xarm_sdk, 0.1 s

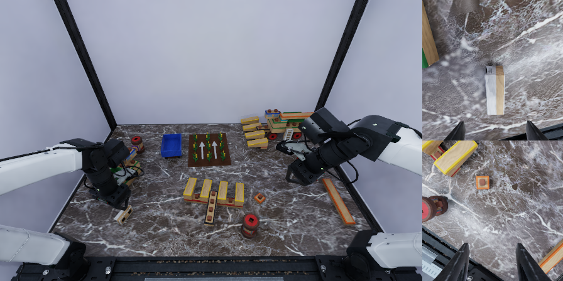R 196 -240 200, 32 25 -91, 62 -79 0, 42. L 175 324 83, 0 0 -100, -38 -92 0, 57. Camera -179 3 660, 76 1 -65, 0 -100 -1
right.set_servo_cartesian([196.0, -239.9, 199.8, 179.8, -24.2, 38.2])
right.set_gripper_position(378)
left.set_servo_cartesian([174.5, 323.8, 82.9, -180.0, -0.1, -22.5])
left.set_gripper_position(514)

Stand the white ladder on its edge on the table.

right.set_servo_cartesian([196.1, -239.9, 199.6, 179.8, -24.1, 38.2])
right.set_gripper_position(375)
left.set_servo_cartesian([173.6, 324.1, 79.4, -179.9, 0.4, -22.5])
left.set_gripper_position(521)
